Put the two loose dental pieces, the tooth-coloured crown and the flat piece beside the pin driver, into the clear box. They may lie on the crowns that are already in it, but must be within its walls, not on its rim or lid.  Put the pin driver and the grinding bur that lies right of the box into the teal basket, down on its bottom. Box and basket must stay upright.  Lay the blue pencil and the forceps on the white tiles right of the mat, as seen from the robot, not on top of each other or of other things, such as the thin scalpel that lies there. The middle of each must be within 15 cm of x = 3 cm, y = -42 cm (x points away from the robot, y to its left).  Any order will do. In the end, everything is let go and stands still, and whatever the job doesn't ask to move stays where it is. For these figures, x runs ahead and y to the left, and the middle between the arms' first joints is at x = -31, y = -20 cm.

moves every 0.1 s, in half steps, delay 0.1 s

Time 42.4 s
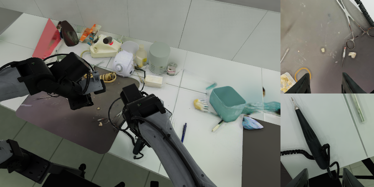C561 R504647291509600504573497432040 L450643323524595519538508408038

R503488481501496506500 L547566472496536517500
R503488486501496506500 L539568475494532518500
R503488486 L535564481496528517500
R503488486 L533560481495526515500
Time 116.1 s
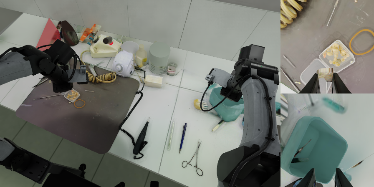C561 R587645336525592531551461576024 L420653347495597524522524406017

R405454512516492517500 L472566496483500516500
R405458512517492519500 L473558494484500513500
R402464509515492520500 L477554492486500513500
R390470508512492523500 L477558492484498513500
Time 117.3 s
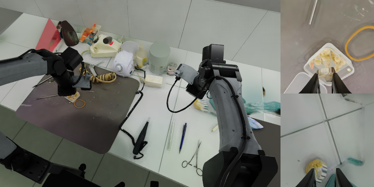C561 R551645341500592540555466576024 L418665346487599511520514403017

R404468499509492522500 L481528495492498508500
R403470498508492523500 L481528495492498508514
R400470501510492524500 L481526495492498508509
R390472501511492526500 L482526494492498508500
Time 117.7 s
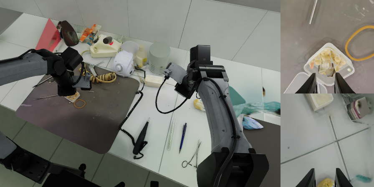C561 R539646343492590543556469577024 L418665346487599511520513403025

R404472493508492523500 L485522495494500507500
R404468493508492523500 L489504494496500506500
R402466498510492524500 L491492493496500506500
R391466499511490526500 L494480496
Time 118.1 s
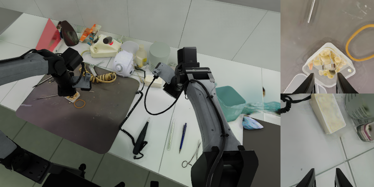C561 R527648345484588545557471577024 L417666345485599509520512403026

R405470492508490523500 L498478505
R405472491506490524500 L503460507
R402474494506492525500 L503442503
R389476495507490527500 L505426507508498499500
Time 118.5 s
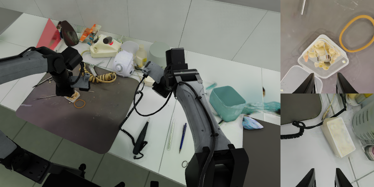C561 R515647347475584548558473577024 L416663343483598505520508402026

R404482489503490523500 L507438512511496495500
R406488488501490523500 L500438504511492491500
R403494491501492523500 L491436493508486488500
R392500492500490526500 L488426488508480483500
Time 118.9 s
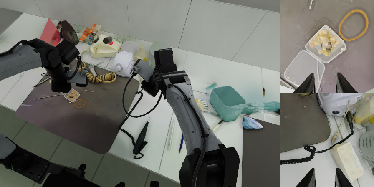C561 R503645348466579552558474577024 L415654343484599506520509403026

R408508487496490521500 L493438499508482483500
R407520485493490520500 L490450498507480482500
R405524492496490521500 L485460491505478481500
R391520494497490523500 L479458485504474479500
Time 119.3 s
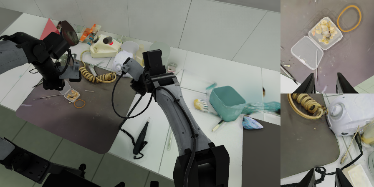C561 R491644349458573553559477578024 L413645341490599508529511405026

R408518487495490519500 L484466487505480481500
R406514488495490519500 L484472483503480481500
R403504496500490522500 L482480479500478480500
R393502498502488525500 L476480473498476479500
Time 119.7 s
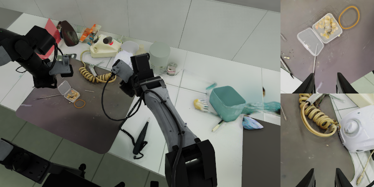C561 R479648350451570553559482579024 L410639340498599511539511408026

R407498496500488522500 L482486477497480484500
R405490497500488522500 L482488477497480484500
R400482501506490524500 L481490476498480481500
R388482502506488525500 L474486474498476479500
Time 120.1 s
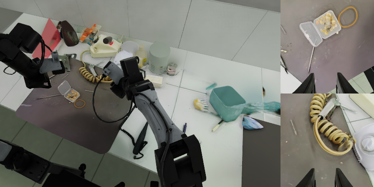C561 R467651351444565552558486580024 L406635338505599512548508413026

R405488492502488521500 L484488478498482481500
R405498492500488520500 L486488478498482481500
R403498498502490521500 L484490477496480480500
R392500500503490523500 L478486474497478477500
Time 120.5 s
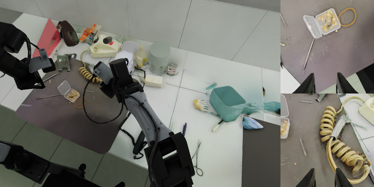C561 R455652353437558552557489581024 L402632335512598514557505418026

R409500491502488519500 L485490480498482481500
R417514488498488516500 L497498484496490486500
R423522493497490514500 L503506488494494492500
R426526495497490514500 L504510490493496494500
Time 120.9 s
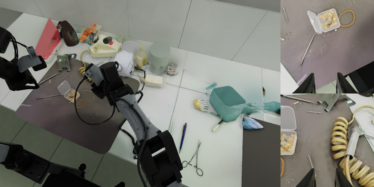C561 R444656354432553551556492582024 L399629334518597517563502423026

R438518487498490512500 L501510491494496496500
R454518483497492508500 L501510491495496498500
R464508487498492505500 L499510492497496497500
R469508489498492505500 L499510492497496497500
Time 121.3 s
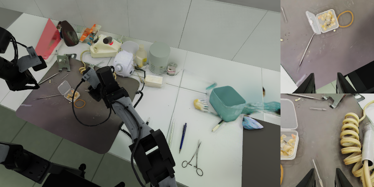C561 R439663354431553549556496583024 L400629333519597516563501423026

R471512488497492503500 L499508494497496497500
R474514485497492503500 L499506494497496497500
R474508485497492503500 L499506494497496497500
R474500485499492503500 L500506496497496497500
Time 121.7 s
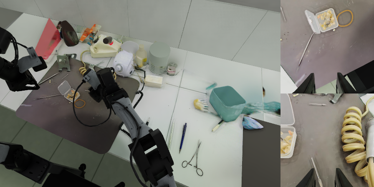C561 R439667354431554548556497583024 L400629333519597516563500423026

R474496485499492503500 L500506496497496497500
R472494486500492504500 L499506494497496497500
R478490490502494504500 L500506496497496497500
R483490492501494502500 L500506496
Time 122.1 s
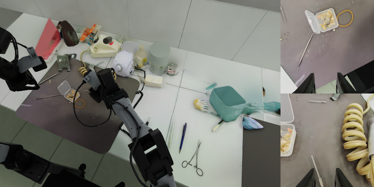C561 R439668354431555548556498583024 L400629333519597516564500423026

R487490495503496501500 L500506496497496497500
R487490495 L500506496497496497500
R487488495 L500506496497496497500
R487490495 L500506496
R487490495 L500506496
R487490495 L500504496
R487490495
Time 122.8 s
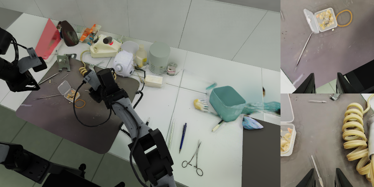C561 R439668354431555548556498583024 L400630333519597515565499424026

R488490497
R487490495
R487490495
R487490495
R487490495
R487490495
R487490495
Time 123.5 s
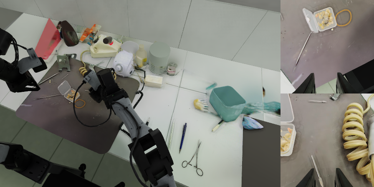C561 R439668354431555548556498583024 L400630332520597514565498424026

R488490497
R488490497
R490490496
R490492496
R489492494
R490492496
R490492496
R490492496
R490492496
R489492494
R490492496
R490492496
R490492496
R488496492
R487500490
R486506488500496500500
R487512484
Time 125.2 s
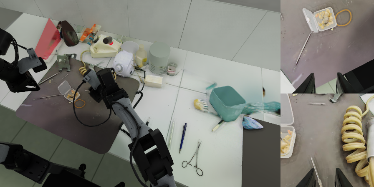C561 R438667354431554548556497583024 L400630332520597514565498424026

R486518482
R487522479495496498500
R490530481494496496500
R492536482492498497500
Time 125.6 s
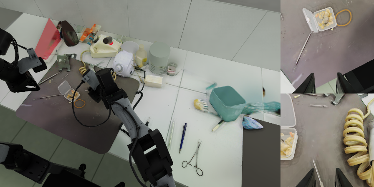C561 R437667354430553548556497583024 L400630332520597514565498424026

R495536483492498497500
R495542483491498495500
R496548480491498495500
R496548480491498495500
R496550480490498496500
R494552481491498495500
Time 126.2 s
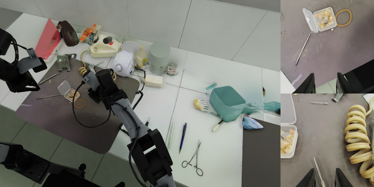C561 R437668354431554548555497583024 L400630332520597514565498424026

R495550483491498495500
R497550482491498495500
R495546483491498495500
R495540483492498497500
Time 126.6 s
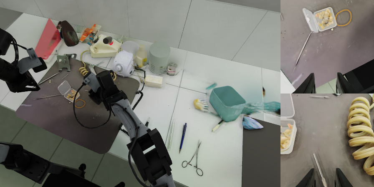C561 R438671353431555547555498583024 L400630332520597514565498424026

R495542483491498495500
R497544482491498495500
R495542483492498497500
R495542483492498497500
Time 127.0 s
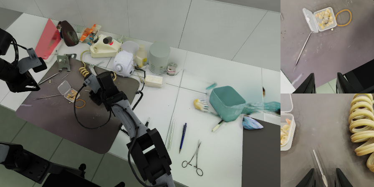C561 R438674353432556546555499583024 L400630332520597514565498424026

R497542482491498495500
R497544482491498495500
R496548480491498495500
R496554480490498496500
R496556480490498496500
R500500500500500500500
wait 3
R499502498500500500495
R499502498500500500495
R499502498500500500493
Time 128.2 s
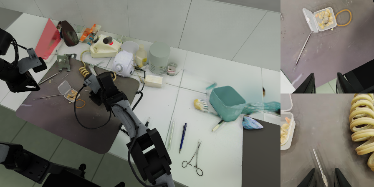C561 R438674353431556546555499583021 L400630332520597514565498424026

R499502498500500500493
R499504498500500500493
R499504498500500500494
R501504497497500499495
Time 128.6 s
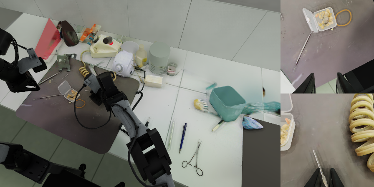C561 R438674353431556547555499583010 L400630332520597514565498424026

R501506497497500499495
R501504497497500499495
R501506497
R501504497
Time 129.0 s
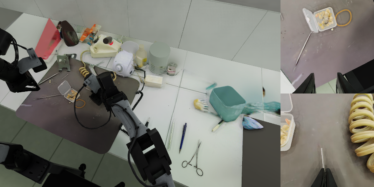C561 R438674353431556547555499583002 L400630332520597514565498424026

R501506497
R501506497497500499506
R501504497
R501504497
R501506497
R501504497
R501506497
R501506497
R501506497
R501504497
R501504497
R501504497
R501504497
R501504497
R501504497
R501504497
R501504497
R499504498
R499504498
R499504498
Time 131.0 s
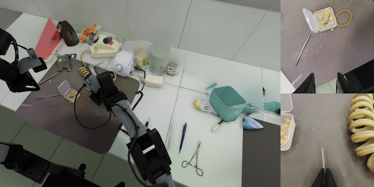C561 R438674353431556546555499583002 L400630332520597514565498424026

R499504498
R499504498
R499504498
R499504498
R500504500
R500504500
hold
R500480500
R500456500
R498416501
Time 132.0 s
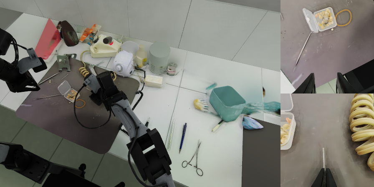C561 R438674353432558545555500583002 L400630332520597514565498424026

R498374505505500502500
R494338511515500509500
R489348520523500514500
R491342515526500515500
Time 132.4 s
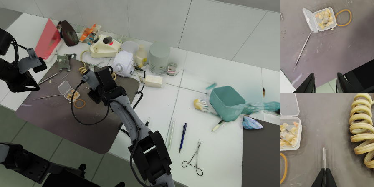C561 R439667351434562542555502583001 L400630332520597514565498424026

R493368509521500513500
R495382509518500512500
R495394509517500510500
R495404509515500511500
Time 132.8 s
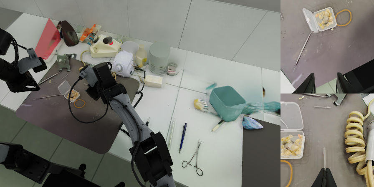C561 R438660352433559544555501583001 L400630332520597514565498424026

R495406509515500511500
R495406509515500511500
R494406507515500511500
R494406507515500511500
R495408509515500511500
R495408509515500511500
R494408507515500511500
R494408507517500510500
R494408507517500510500
R496410506515500509500
R496416506514500507500
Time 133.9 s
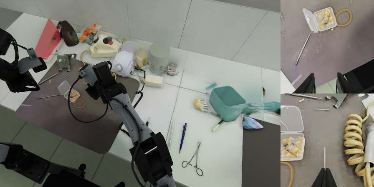C561 R438659352432558545555500583001 L400630332520597514565498424026

R496418506514500507500
R494416507515500509500
R495418509515500509500
R494418507515500509500
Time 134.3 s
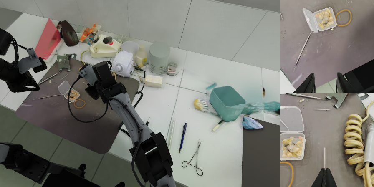C561 R438659352432559544555501583001 L400630332520597514565498424026

R494418507515500509500
R494418507515500509500
R496418506515500509500
R496418506515500509500
R496424506514500507500
R498438505511500506500
R498446505509500507500
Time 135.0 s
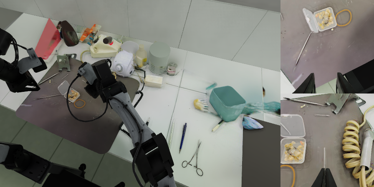C561 R438655352432557546555500583001 L400630332520597514565498424026

R497448503509500507500
R527444502509502501500
R558444497507504495500
R551446498507504495500
R567448504509504492500
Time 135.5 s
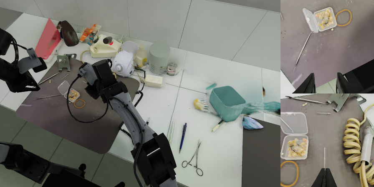C561 R440653351432558545555500583001 L400630332520597514565498424026

R586462503506506489500
R601474498504508483500
R581474501505506487500
R578470499505506487500
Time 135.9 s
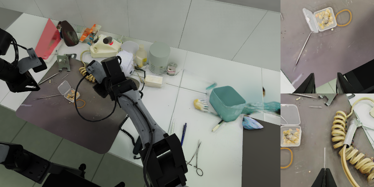C561 R451650350437562547558497582001 L400630332520597514565498424026

R582474493505506485500
R594474491503506481500
R582472498505506485500
R584470499506506484500
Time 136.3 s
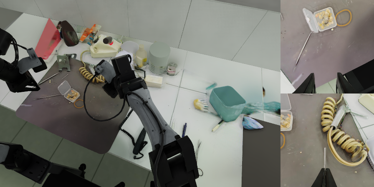C561 R463648349443567547560494580001 L400630332520597514565498424026

R588474493504506483500
R598478491503506481500
R583476495505504485500
R585476494505504485500
